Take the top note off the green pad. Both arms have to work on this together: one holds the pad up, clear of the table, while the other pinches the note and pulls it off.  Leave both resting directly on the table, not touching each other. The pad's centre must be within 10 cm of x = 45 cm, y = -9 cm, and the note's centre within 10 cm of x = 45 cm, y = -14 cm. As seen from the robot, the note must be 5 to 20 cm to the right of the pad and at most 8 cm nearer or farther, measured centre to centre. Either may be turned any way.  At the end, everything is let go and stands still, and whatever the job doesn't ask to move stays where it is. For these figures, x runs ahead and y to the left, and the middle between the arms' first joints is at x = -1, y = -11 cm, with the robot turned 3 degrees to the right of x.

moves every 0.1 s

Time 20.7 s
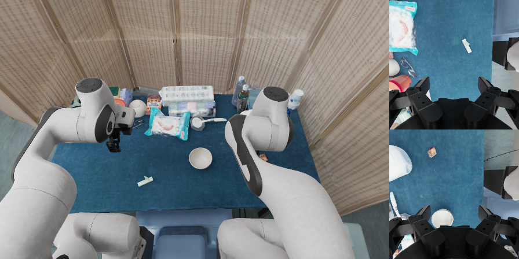C559 R552706351497600500494500400085e548620233 L427703358499600503495503400085e424620237

L500503499500501499500
L499506499500502497500
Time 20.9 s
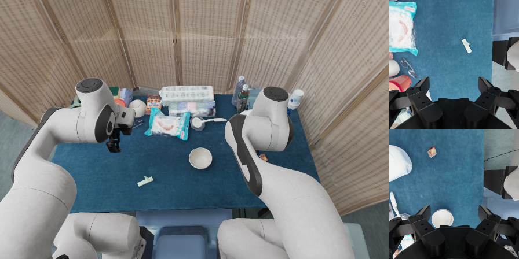C559 R552706351497600500494500400085e548620233 L427703358500600503494503400085e424620237

L498517497500504493495
L498525496500506490495
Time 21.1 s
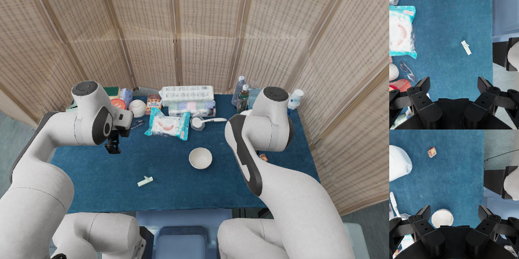C559 R552706351497600500494500400085e548620233 L426707357505600503491503400082e422620237

L498533494500507487492
L497534494499506485500
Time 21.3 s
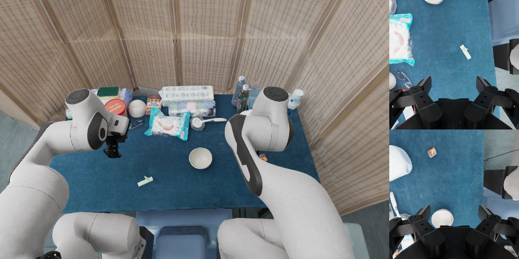C559 R552706351497600500494500400085e548620233 L426714356515599502486504401077e420620238

L498521497499504490500
L498521498499503491495
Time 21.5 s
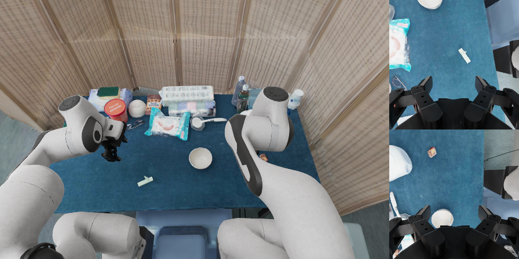C559 R552706351497600500494500400085e548620233 L425718355522598501484505401075e418619240

L501525496499503489495
L498525496498501490500
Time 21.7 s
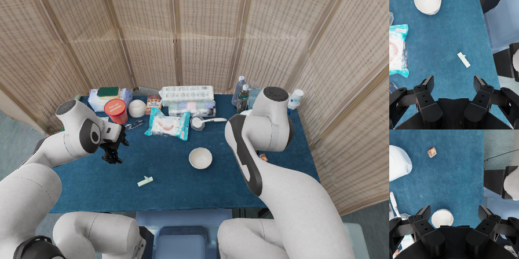C559 R552706351497600500494500400085e548620233 L425724353530595500483505402070e416619243

L497525497499500491495
L501524496498500488495
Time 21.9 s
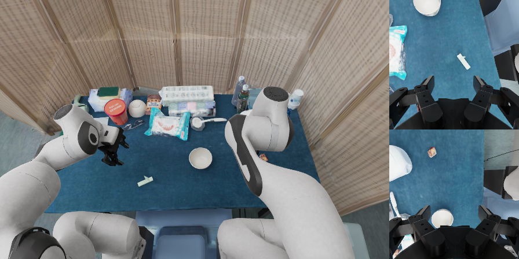C559 R552706351497600500494500400085e548620233 L425728353536593499483505402067e415617246

L499523495498499490500
L497525496498498491496
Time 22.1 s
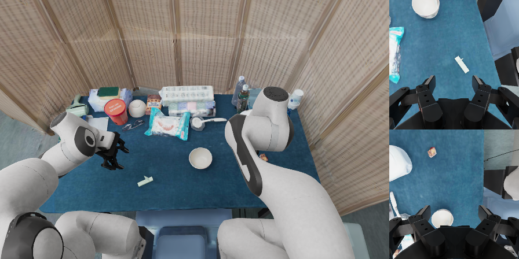C559 R552706351497600500494500400085e548620233 L424734351542591498484505401065e413616250

L502524496498497489500
L499523495498498490500
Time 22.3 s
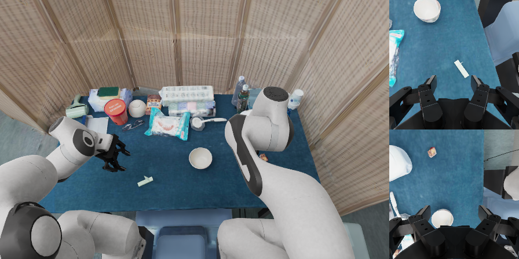C559 R552706351497600500494500400085e548620233 L424739350550587497487504401061e411615255

L498525496499496491495
L502524496498494488495
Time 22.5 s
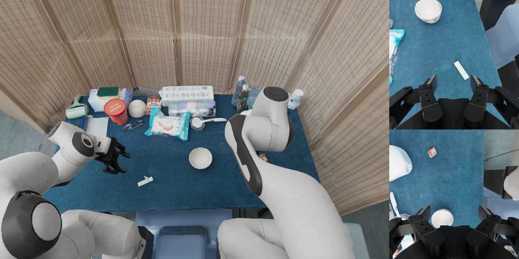C559 R552706351497600500494500400085e548620233 L425743349556583498491504401057e411614261

L498523494499496491500
L498525494499495492495
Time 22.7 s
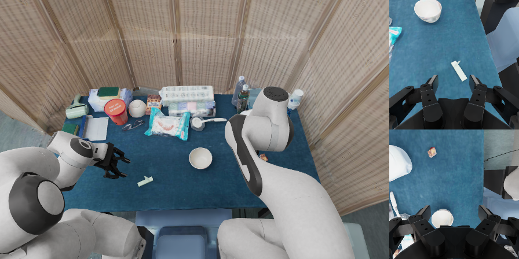C559 R552706351497600500494500400085e548620233 L424748347561579500495504400055e410614268

L504523495499491488495
L499523493499493490500
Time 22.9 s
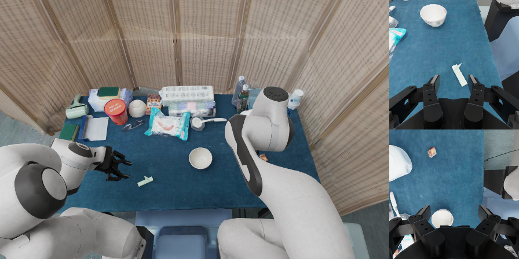C559 R552706351497600500494500400085e548620233 L424754345568574503501503400050e410614274

L499523494499493492496
L505516498500491490500
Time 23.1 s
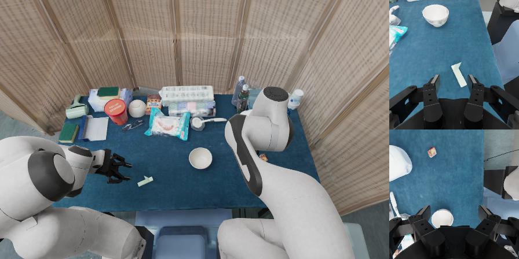C559 R552706351497600500494500400085e548620233 L425756345570571505505502400049e411614280

L500521491500492491500
L501518493500493494500
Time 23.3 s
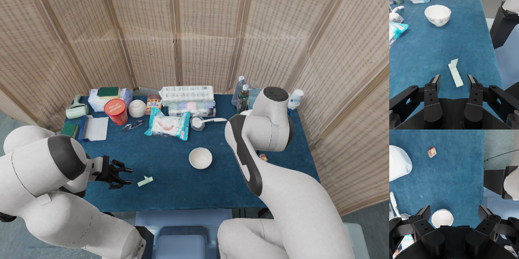C559 R552706351497600500494500400085e548620233 L425761342575565511513501401046e414615292

L503510499500493494500
L502512495501493495500
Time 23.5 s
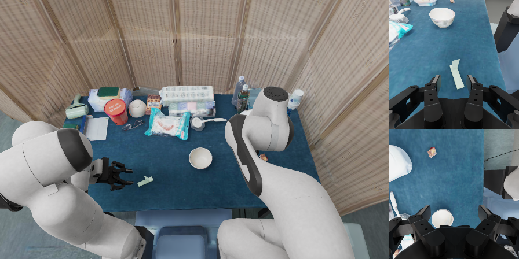C559 R552706351497600500494500400085e548620233 L426763341577562515518501402046e416617298

L501511494500495495500
L501505498500497497500
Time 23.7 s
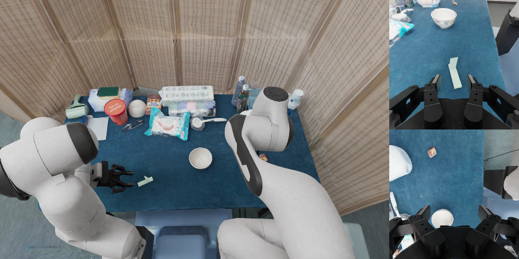C559 R552706351497600500494500400085e548620233 L426765340579559517521500402046e417618303

L501504499500499499494
L501504499501498499494
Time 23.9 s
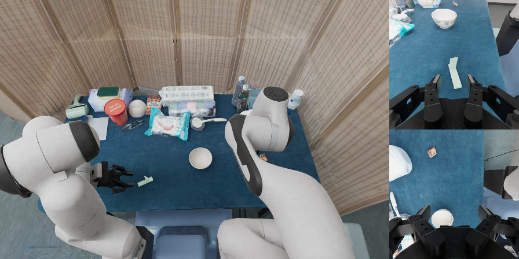C559 R552706351497600500494500400085e548620233 L426766340579559518522500402044e417619304

L502506496
L502507495500498498500
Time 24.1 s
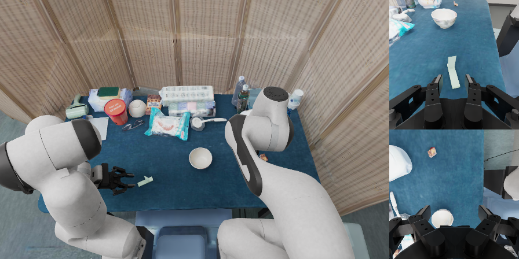C559 R552706351497600500494500400085e548620233 L427767339579558519524500403040e417620306

L501504499
L501503499
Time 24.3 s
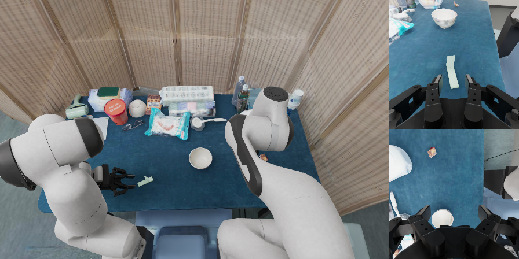C559 R552706351497600500494500400085e548620233 L427768338579557520524500403040e418620308

L500502500
hold
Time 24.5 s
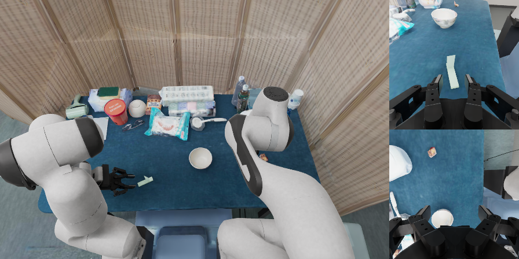C559 R552706351497600500494500400085e548620233 L427768338579557520524500403040e418621308

hold
hold
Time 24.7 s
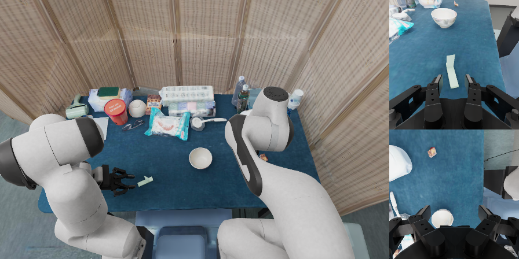C559 R552706351497600500494500400085e548620233 L427768338579557520524500403040e418621309

hold
R499500500 L506509501500494500500
R498501500 L513518502500488500500
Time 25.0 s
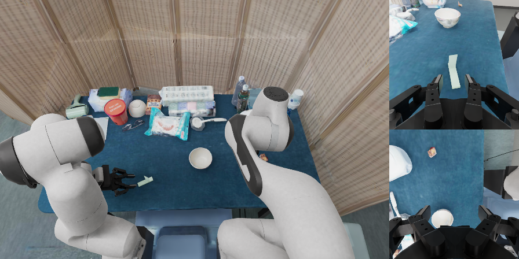C559 R552706351497600500494500400085e549620233 L428770339578557525530500405040e418622311

R492502502499498501500 L514521499500486500500
R487503503498496502500 L509516501500487500500
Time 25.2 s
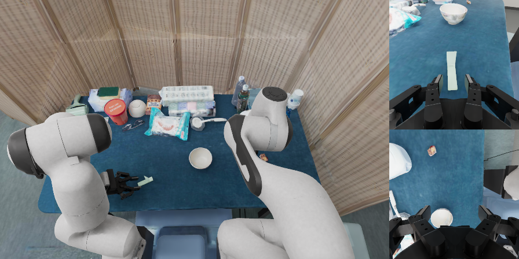C559 R550707351496600499496499400085e549620234 L431774339575557532540499408040e420624316

R481505505497494503493 L502509504501492500500
R478505506496493503493 L502507501
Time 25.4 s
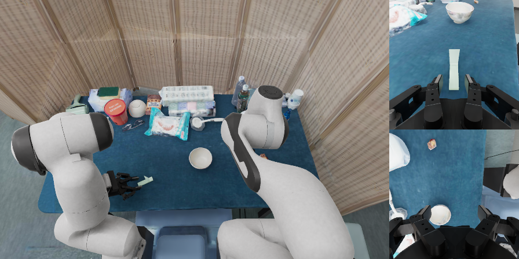C559 R546708352495600497501497400080e550619236 L432776339574557536544500410040e420626318

R472507506495492504488 L502506501500500500492
R468508507495491504494 L501504501500500501492
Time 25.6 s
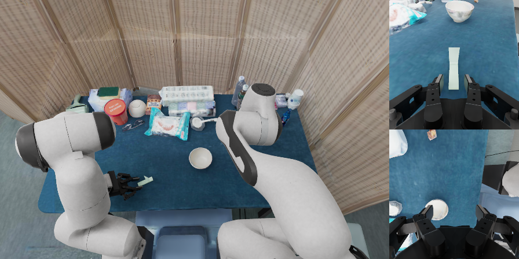C559 R540709353492599493508493401073e551617241 L432777339574557536544500410035e421627320

R467509508495491505489 L501502500500500500492
R466508508495490505493 L501502500
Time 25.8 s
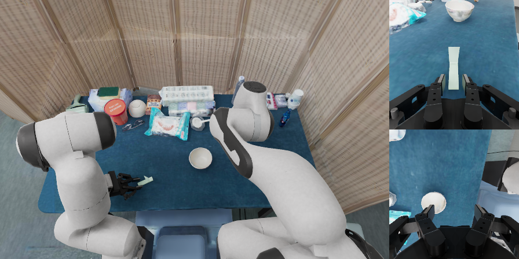C559 R533711354490599489515490402069e551615246 L432777339574557536544500410031e421627320

R479505506496494503493
R479505505496494503491 L500501501500500501470
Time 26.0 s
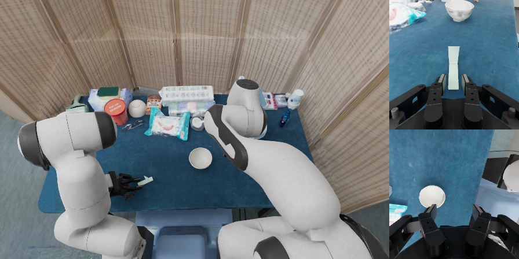C559 R529713355489598486519488402064e551614250 L432778339574557536544500410030e421628321

R474506505496492504494 L500500500500500500470
R476506505496494503495 L500500500500500500472
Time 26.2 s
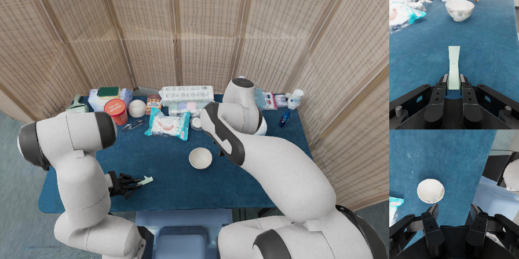C559 R522714355487597482526485404058e551613254 L432778340574557536544500410018e421628321

R477507507496494503493 L500500500500500500481
R474506506496492504493 L500500500500500500482
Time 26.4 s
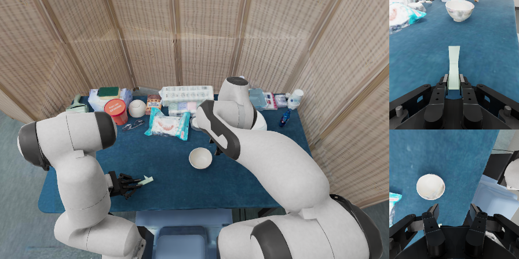C559 R518715356485597479531484406053e550613259 L432778340574557536544500410017e421628321

R477505504497494503495 L500500500500500500482
R477507506496494503493 L500500500500500500482
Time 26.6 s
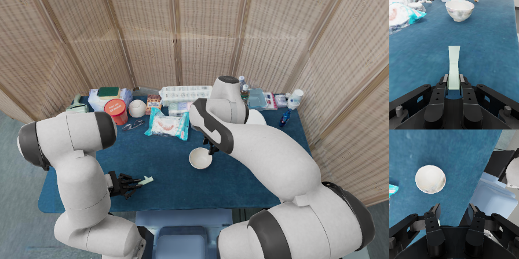C559 R513717357485596475535482408050e549612264 L432778340574557536544500410017e421628321

R475507506496492505493
R477507505496493503495
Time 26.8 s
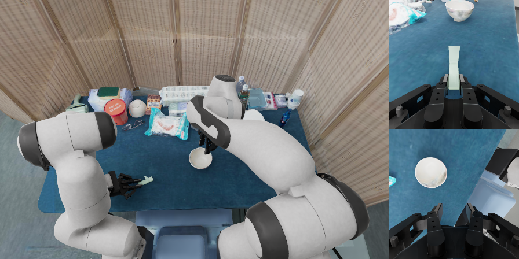C559 R509718357483595472540481410044e549612267 L432778340574557536544500410017e421628321

R476508506496493502494 L500499500
R474507505496492504494 L500498500500502500490
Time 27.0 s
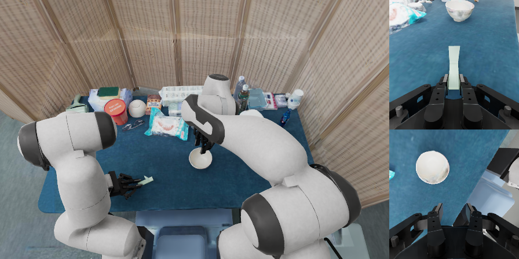C559 R503720358483593468546479414040e547612273 L432778339574557536543500410017e421627321

R478506504496494504495 L500498500
R477508506496494503493 L500494500500504500490
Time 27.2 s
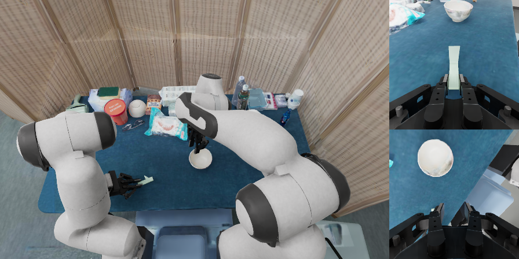C559 R498721359483592465550478416038e545613277 L432777340574557535542500409017e421627320

R475507505496492504493 L500490500500506500490
R477506504496494503493 L500491501500504500490
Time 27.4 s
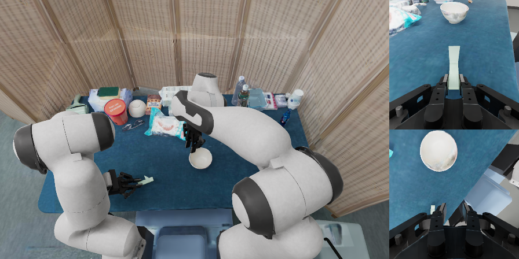C559 R493723359482590461556477420031e543614282 L433775340576557531538500407017e421625318

R476509505496494503495 L501488502500507500490
R475508504496492504495 L505485501500512500490
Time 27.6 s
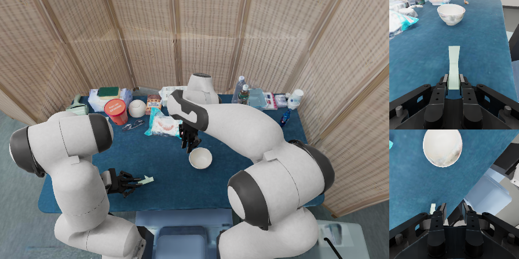C559 R488724360482589458560476424028e541615287 L434773340578557527532501405017e420624315

R478506503497494503500 L502487504499508500490
R477509504496494503500 L504486506499509500490
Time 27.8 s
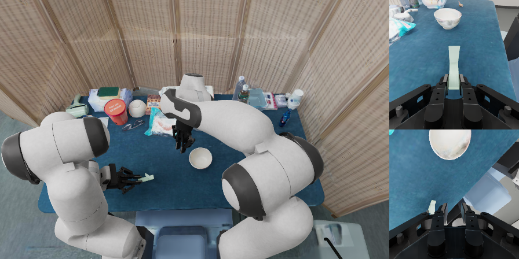C559 R483726360483588456563475427026e539616291 L434770342579557523528500404017e420622311

R477509504496492504500 L509484504500515500490
R468512504495491504500 L514479514500518500490
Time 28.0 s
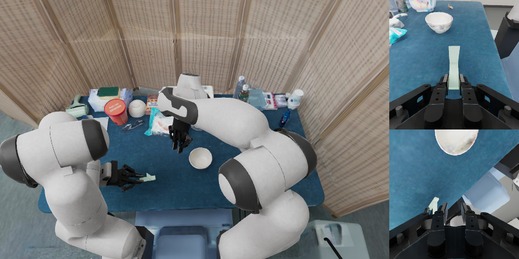C559 R478728360483586451569475432026e537618296 L437766343581557512514501401017e421620308

R467514504496493503500 L514481516499517501490
R475511502497497502500 L516487512499518501490
